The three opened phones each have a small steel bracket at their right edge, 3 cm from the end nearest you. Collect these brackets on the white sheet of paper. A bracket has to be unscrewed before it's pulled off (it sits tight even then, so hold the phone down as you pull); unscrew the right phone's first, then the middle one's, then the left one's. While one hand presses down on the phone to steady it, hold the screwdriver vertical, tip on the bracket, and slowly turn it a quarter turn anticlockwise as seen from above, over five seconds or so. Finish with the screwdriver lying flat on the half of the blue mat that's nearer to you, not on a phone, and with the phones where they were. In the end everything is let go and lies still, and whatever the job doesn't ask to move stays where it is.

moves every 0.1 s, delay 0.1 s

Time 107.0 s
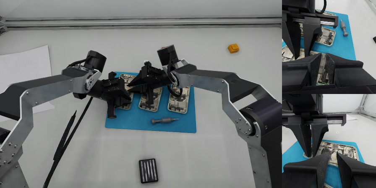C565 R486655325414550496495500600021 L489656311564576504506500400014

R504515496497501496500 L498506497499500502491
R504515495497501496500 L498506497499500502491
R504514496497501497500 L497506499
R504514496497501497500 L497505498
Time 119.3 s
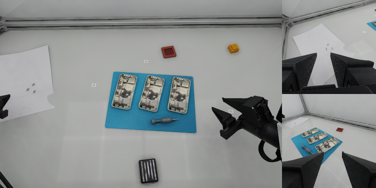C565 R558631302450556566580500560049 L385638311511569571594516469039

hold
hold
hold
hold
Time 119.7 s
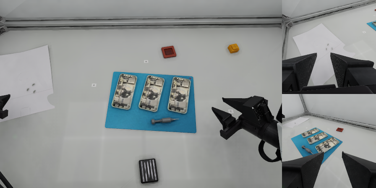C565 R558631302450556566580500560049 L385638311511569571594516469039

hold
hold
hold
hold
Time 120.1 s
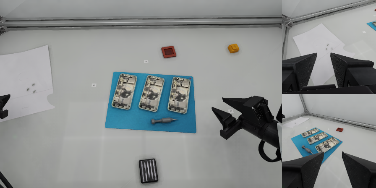C565 R558631302450556566580500560049 L385638311512569571594516469039

hold
hold
hold
hold
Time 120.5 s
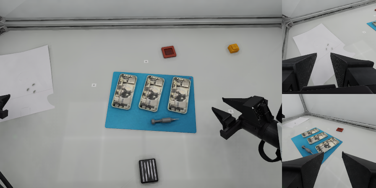C565 R558631302450556566580500560049 L385638311512569571594516469039

done
